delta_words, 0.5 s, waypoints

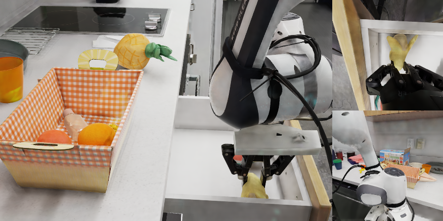R 174 523 636, 1 100 5, -100 1 3, 32. Camera 607, 0 49 87, 100 0 0

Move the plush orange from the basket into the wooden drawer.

R right 2 down 2 away 18 cw 1 tipleft 1 open 27
